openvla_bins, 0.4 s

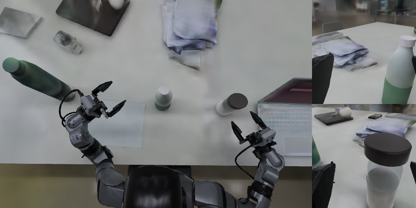R 330 57 673, -46 -84 29, 89 -45 11, 79. L -137 -39 615, 79 -61 4, 61 77 -18, 79. Camera 850, -1 -21 -98

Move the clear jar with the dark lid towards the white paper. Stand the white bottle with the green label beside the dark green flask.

138 134 142 120 133 137 255 181 137 140 124 128 174 255
